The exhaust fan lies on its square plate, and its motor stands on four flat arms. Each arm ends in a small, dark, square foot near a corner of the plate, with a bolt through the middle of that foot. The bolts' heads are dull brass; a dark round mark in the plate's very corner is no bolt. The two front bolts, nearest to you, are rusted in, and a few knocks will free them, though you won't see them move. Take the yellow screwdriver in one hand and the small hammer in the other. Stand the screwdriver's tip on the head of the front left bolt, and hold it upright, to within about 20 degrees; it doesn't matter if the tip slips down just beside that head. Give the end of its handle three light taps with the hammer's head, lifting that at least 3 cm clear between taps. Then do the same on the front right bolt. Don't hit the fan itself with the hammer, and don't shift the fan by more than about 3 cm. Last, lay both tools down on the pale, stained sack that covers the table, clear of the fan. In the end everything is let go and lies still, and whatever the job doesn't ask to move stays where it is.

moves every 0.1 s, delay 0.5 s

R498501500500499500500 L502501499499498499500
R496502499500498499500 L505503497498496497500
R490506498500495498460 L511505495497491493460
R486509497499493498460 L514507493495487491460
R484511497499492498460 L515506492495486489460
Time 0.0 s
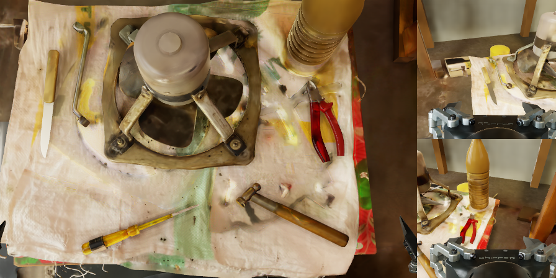C581 R579673255476555580595498530104e585599111 L417677251522557579596500473104e411599109

R482511497501491498468 L513504494495486488461
R481513496501490498480 L509505494494486488473e514501496
R482515496500489497491 L507503496495486488486e505499498
R482514497500489497500 L507504494494488488500
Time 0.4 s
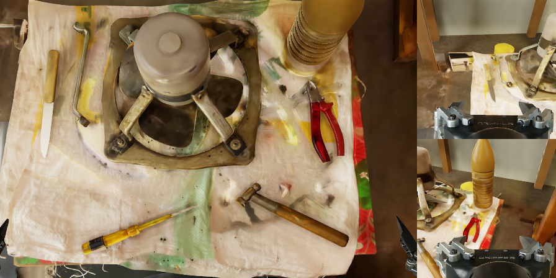C581 R576674255473556579594496535083e587599111 L418679250518560578598493483084e415600107

R482513497501490498500 L507504494493488487500
R482513497500490498500 L504501498493487488500e507504501
R483513497499490497500 L503500499493487488500e501504503
R484511499499491496500 L507502498493488488500
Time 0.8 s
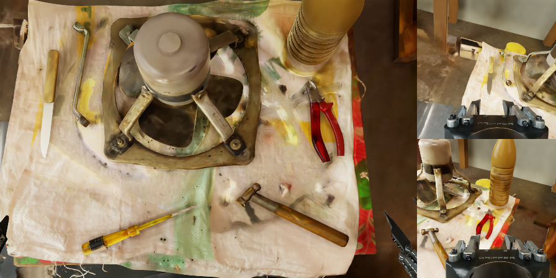C581 R568679253464556575588493547043e591599114 L422682247512563577597475506038e425603105

R484510498499492497500 L507502498493487489500
R485509499498492497500 L507501500492487489500e510510506
R486509499498492497500 L508500501492487489500e503509507
R486507500498493497500 L510502500492488490500
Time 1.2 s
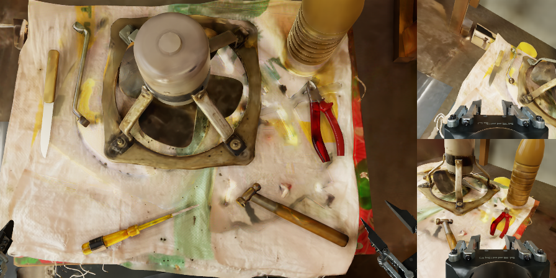C581 R561684252456557569579489560042e595600118 L425684244510569571587459528036e430604105

R486508499497493496500 L513503499493487489500
R486506500497493496500 L512502500493487489500e513512510
R486505500497494497500 L512503500492486489500e503510510
R487505500496494497500 L513503500492487490500
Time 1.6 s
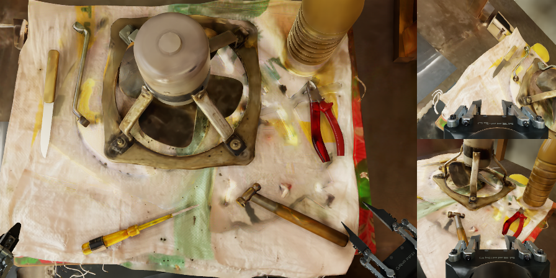C581 R554688251451561562571487569042e599602123 L427686242509576564571450550036e436608107

R487504500496494496500 L516503500492487490500
R488503502496495496500 L516503501492486490500e505510511
R487503501496495497500 L516503501493486490500e495508510
R488502502496495496500 L517505498492487491500
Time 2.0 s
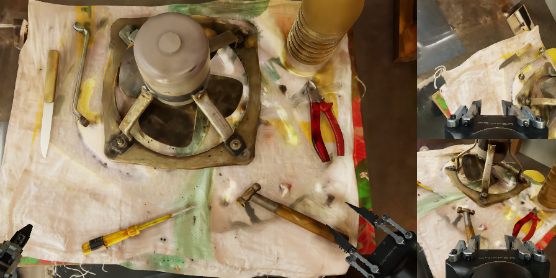C581 R549692250449567554563487576042e602604128 L432688241510582556550447568036e443613111

R489503501495495496500 L519506498491486490500
R488501501496495497500 L520506500492486489500e496509511
R490502502496495497500 L519507499492487490500e492507509
R489502501495495496500 L519508496491487491500
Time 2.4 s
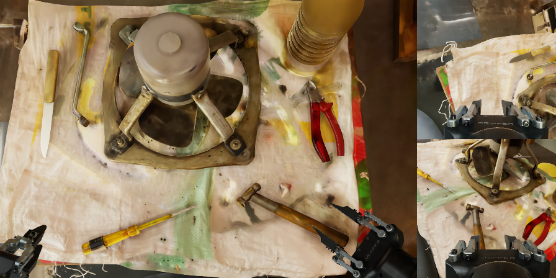C581 R544694249449573546557489582042e605606133 L438690240512587548526451583036e447618116

R490502502495496496500 L520507497492487491500
R493500502497498498500 L513504500495492494500e487503505
R495500502498498498500 L510504499496494495500e483503504
R495501500497497498500 L510505498495493495500
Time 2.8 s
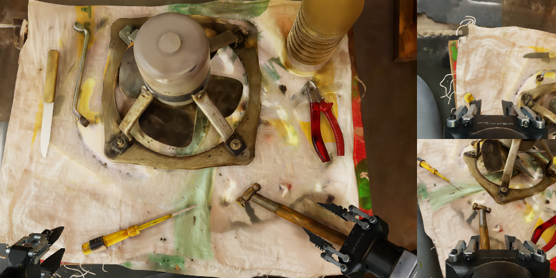C581 R540696249450578537551492586042e607608140 L445692239516590539501460592036e447621120

R494500501497498499500 L513506498495493495500
R497501502498499498500 L510504500497494496500e485501503
R498502501498499498500 L508503499497495497500e474500501
R497501501498498499500 L505504497497496498500
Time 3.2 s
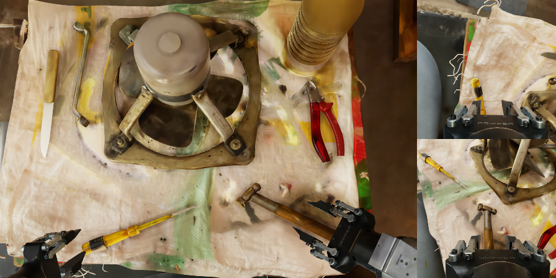C581 R536697249452583529547495588042e608611147 L451694238521592534482470594036e446623123

R498501501e495506505 L509503498497496497500
R498501501498499499500e494507503 L508503499497496497500e484501504
R497501500 L507502500498496497500e474500504
R499500502 L502502499
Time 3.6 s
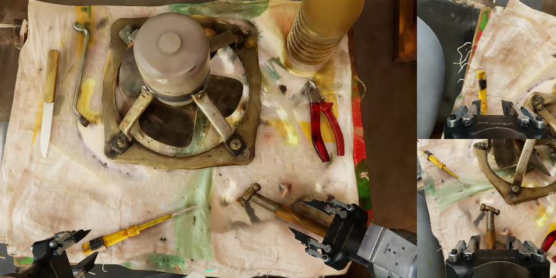C581 R535697249454585525544498590042e608612150 L455696238523592531470477593036e443624125

L502502499
hold
hold
hold
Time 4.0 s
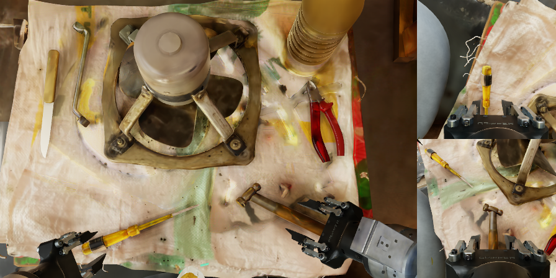C581 R533697249454586522543500591042e607614152 L458697237525592529463482591036e438624125

hold
R497512501499500499500 L502512500
R495524502 L504524501
R494529502 L506531501498501500500e483503510
R495530502 L507531503e476503513
R496522502e486511500 L502523502
R498514501e488508499 L503515500
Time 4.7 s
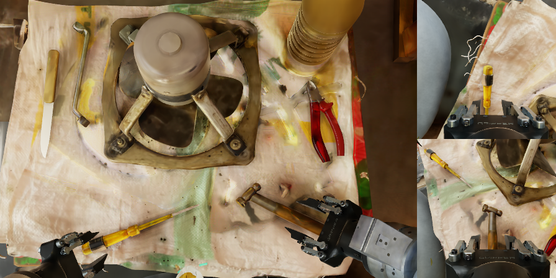C581 R533698249455586521542500591042e606615153 L458698237525592529462482591036e434624126

R500506502500501500460 L501507501500500500464e482498505
R501502501500501500460 L501502501500500500464e477497505
R501500501501500500470 L499501499500501501476
R501500501500500500479 L501500500500500500482
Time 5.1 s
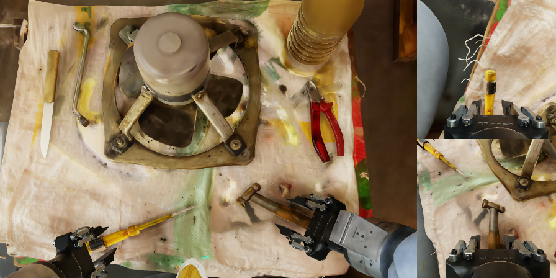C581 R530709250455587521542500591042e602619155 L460709238525593527463483591036e429625129

R501494500500500500479 L500494500500500500482
R501487500500500500479 L500487500500500500482
R497474503504498500490 L499475505504503502490
R495465506507497499490e502495490 L499468508507507504490e478492500
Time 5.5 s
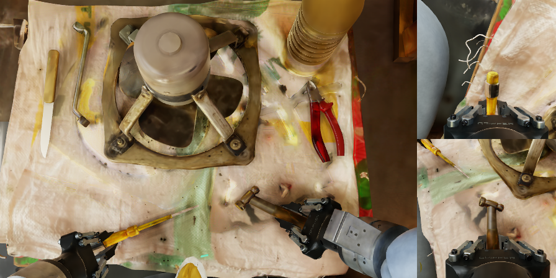C581 R530712250455587521543500590021e599621155 L460712238525593527463483591018e424625131

R492467507510495499490e499496487 L501470511509511507490e474492503
R489471508512494500490 L501475513511514508490
R490478506510495499490 L504480512510512506490
R493482505508496499490 L502484509508509506490
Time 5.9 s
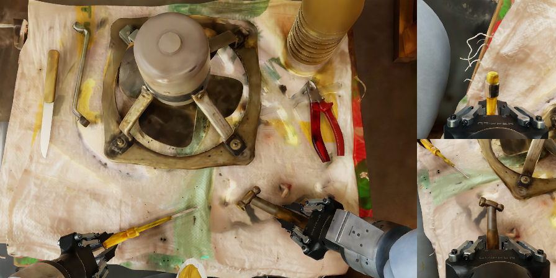C581 R530708250455587521542500591021e600620154 L460709238525593527464483592018e423624131

R495489502505497500490 L503491504504505503490
R499496499 L502496501
Re497501497 L501498501
Re496502498 L501498501
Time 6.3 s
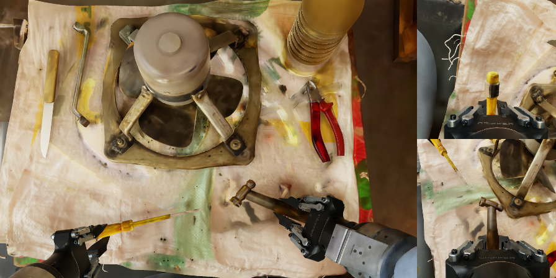C581 R527697253455584530536486592021e601618150 L460698243521591536481468593018e415622131

R498498501 L501498501
R499498501 L501498501
hold
hold
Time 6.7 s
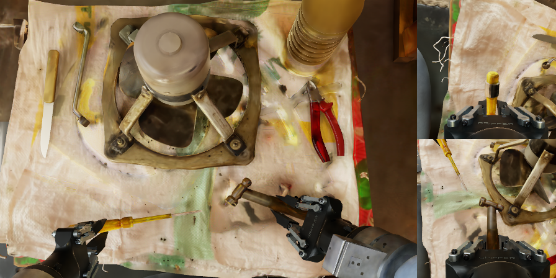C581 R526694254455583533533481592021e601617149 L460695244519590539488463592018e412621131

hold
hold
R498497501502499500490 L500498502502502501490
R496494503504498499490 L500496503504505503490
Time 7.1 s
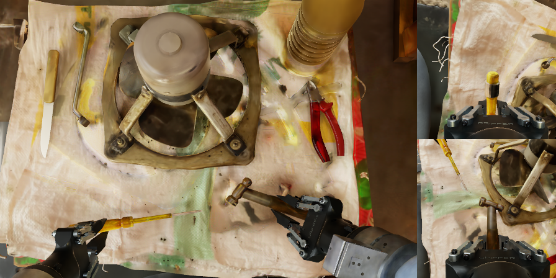C581 R526693254454583533533481592021e601617148 L460695244519590539488463592018e412620132

R492488505507497499490 L500492506507509506490
R489484506510495498490 L501490508509512507490
R488482505510494498490 L501488509510513507490
R487481505510494498490e497499493 L500489509510513508490
R488480506511495498490e496500493 L500489510511513508490
R487479506511495498490 L501489510511513508490
R488479506511494497490 L500489509510513508490
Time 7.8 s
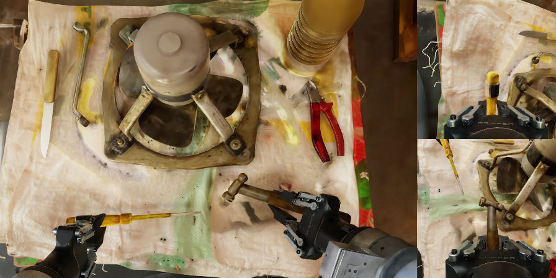C581 R524689256454580539530473592021e601617148 L460692247518588544499455589018e408619132

R488479505511494497490 L501489510510513508490
R489480505511495497490 L499489511510513508490
R488480505510494498490 L500489511510513508490
R488479505510494498490 L499488512511513508490
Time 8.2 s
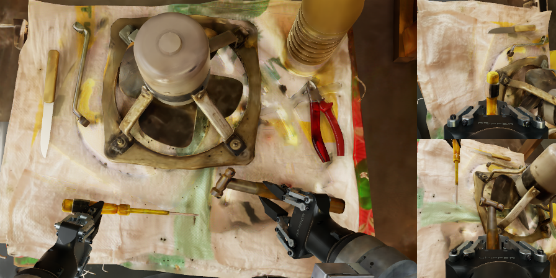C581 R519681259454575547521457588021e601616146 L460687252517582555522443579018e401615133

R489478506511495497490 L500489511511514508490
R488478506511495497490 L498491510510513509490
R488478506511494497490 L498492510510513508490e488491505
R488478507511494496490 L499491511511513508490e489491505
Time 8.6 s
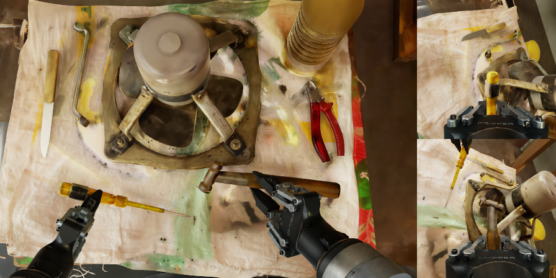C581 R515673262452568555512443581021e602615146 L459683256518575563543436564018e394611136

R488478507511495496490 L496493511510512509490
R487478506511495497490 L498494510510513508490
R488478506511495497490 L498492511511513508490
R488479507511495497490 L497494509510512509490
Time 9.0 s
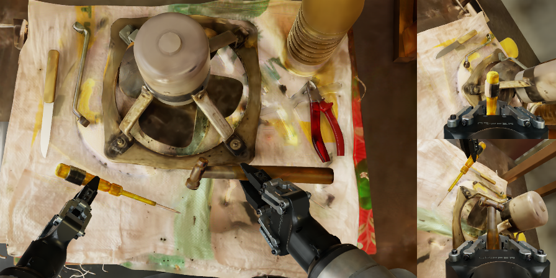C581 R511664264451561562503430572021e604614147 L460677261523567571562434542018e387606139

R487479507511494497490 L499493509510513509490
R487480507510494497490 L499493510510513509490
R487479508511495496490 L498493510510512509490
R486479508511495496490 L499493509511512509490
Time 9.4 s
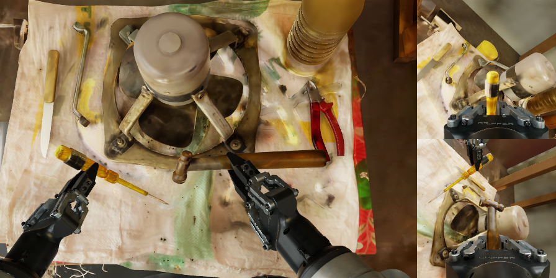C581 R506656267449554567494420559021e605614149 L459673266530558576576437518018e381602143

R485480507510495497490 L500494509511513509490
R485480509511496497490 L500495509510513508490
R484481509511495497490 L499494510510512508490
R484482508511495498490 L499494509511512509490
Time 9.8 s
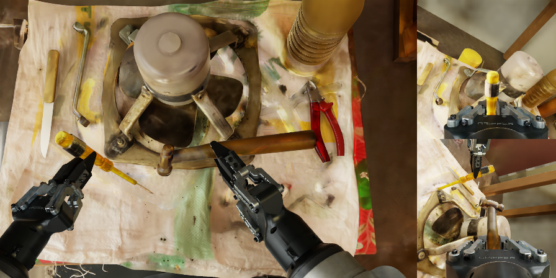C581 R501648270446545571485412545021e606614152 L459669270538550578584447493018e376598147

R485483510511496497490 L500493508511512509490
R484485509510496497490 L501494508510512509490
R484484509511495497490 L501494508511512509490e498499508
R483485510511495497490 L501494508511512509490e499500507
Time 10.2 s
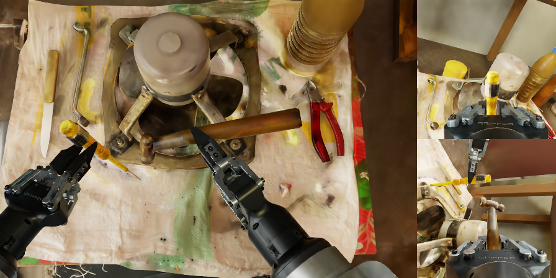C581 R495640273443537573478407529021e605616157 L461665274547543577587461469018e373594152

R484486510510496497490 L501495508510511508490
R490491506506498498490 L500496506506507505490
R492493505505499499490 L499500504504505504490
R491493505505498499490 L501500502505506505490
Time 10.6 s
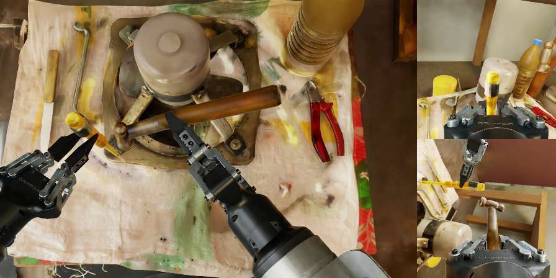C581 R489633276439528575472405513021e604619162 L462662276556538574583479448018e370592157

R493495504504498499490 L499501503504503503490
R498498503 L499505502
L500509500
L500509500
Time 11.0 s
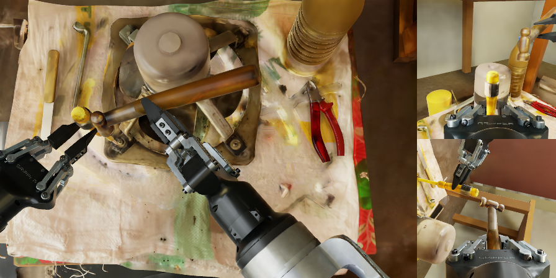C581 R484628279437521575468405500021e602621166 L463659279563535570576493435018e370592160

L499508500
L499508500
L500508500
L500505501
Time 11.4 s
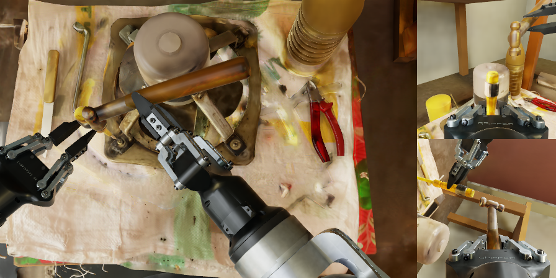C581 R482627280436519574467406495021e601622168 L463660279564534569573499432018e370593161

L500503501
L499501500
hold
hold
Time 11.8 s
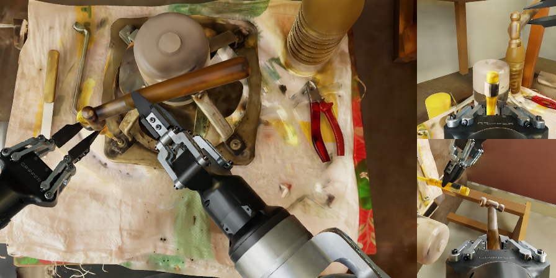C581 R482627280436519574467406495021e601622168 L463663279564534569573499432018e371595160

R496502502 L499508499
R492504504501500500490 L499514498
R494504503 L500512498
R495505503501500500490 L500506499
R493504503 L500503500
R493505503501500500490 L500503500
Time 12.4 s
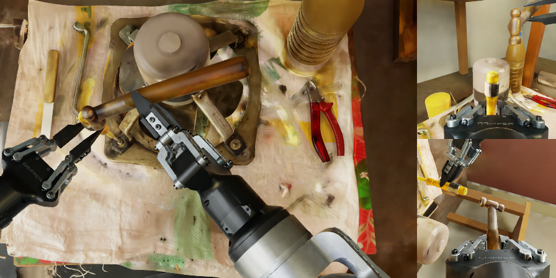C581 R481627281436518574467406495021e601622168 L463664279564534569573499432018e371596160

R494504503 L500503500
R496505503 L500502501
R495504502501500500490 L500503499
R495504503 L500505498
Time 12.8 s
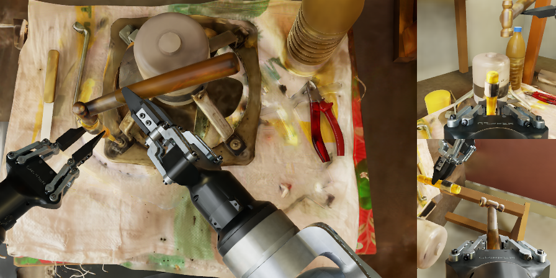C581 R478628282435517575467406493021e598624170 L463668279564534569573499432018e372597160

R496503502 L500505498
R499501501 L500505498
L500505498
L500505498
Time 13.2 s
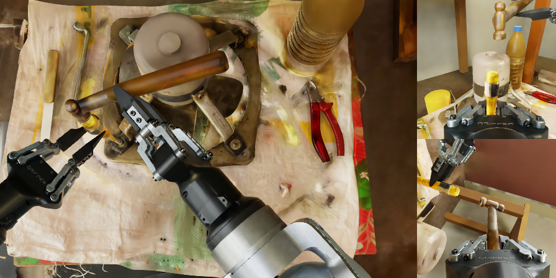C581 R476629283435516575467406492021e596625171 L463668279564534569573499432018e373598160

L499505497
L499505497
L499505498
L499504498
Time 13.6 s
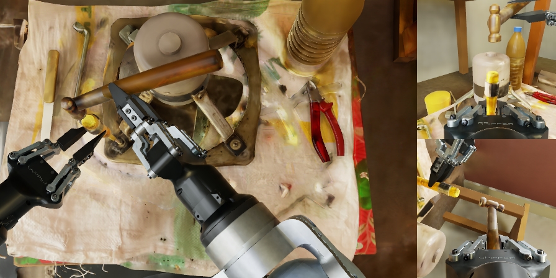C581 R475630284435515575467406491021e595626171 L463669279564533569573499432018e373598160

L499504498
L499504498
L499504498
L499504498
L499504498
L499504498
R500515500 L499504498
R500530501 L499504498
R500541501 L499504498
R500539501 L499504498
R500509500 L499504498
R501481500 L499504498
R500467500 L499504498
R500458502 L499504498
R500488501 L499504498
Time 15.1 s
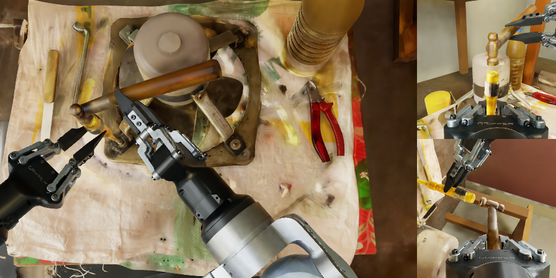C581 R475641284435515575468406490021e594626170 L463669279564533569573499432018e373598160

R500518501 L499504498
R501539500 L499504498
R500539499 L499504498
R501509500 L499504498
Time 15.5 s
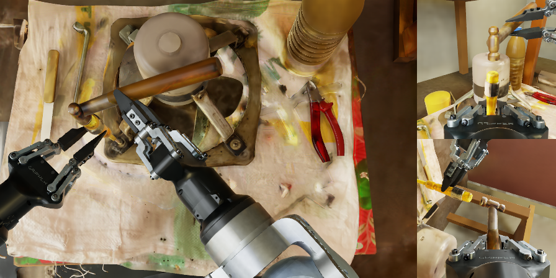C581 R475635284436517575467406492021e594626170 L463669279564533569573499432018e373598160

R501481500 L499504498
R500467500 L499504498
R499458502 L499504498
R500488502 L499504498
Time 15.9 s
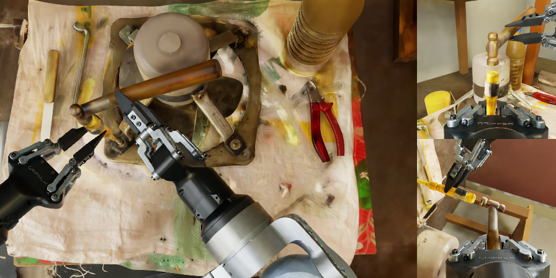C581 R474641284435515575468406491021e594626170 L463669279564533569573499432018e373598160

R500518501e495502493 L499504498
R502539500e493503490 L499504498
R501539500 L499504498
R501509501 L499504498
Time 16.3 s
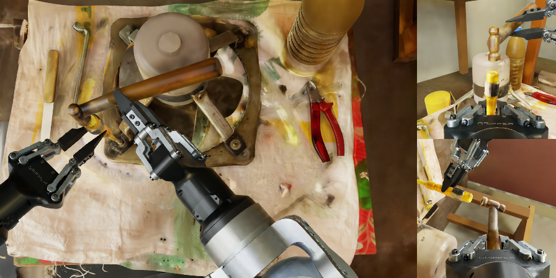C581 R475636284436517575467406492021e594626170 L463669279564533569573499432018e373598160

R500481500 L499504498
R503466500 L501496497499501501490
R505455502 L504488496
R515464502503500501490 L512485494499502500490
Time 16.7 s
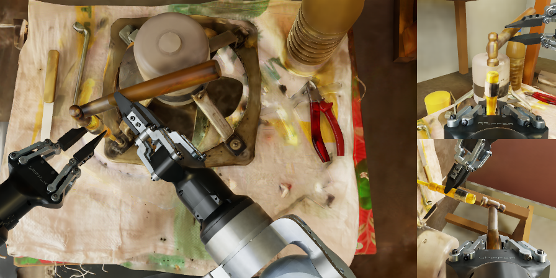C581 R474641284435515575468406491021e593627169 L463669279564533569573499432018e373598160

R522475501503500502490 L522482494500503499490
R529484501 L526485494500504499490
R529483499 L528487494500504498490
R531482499501500501490 L529488495500504498490
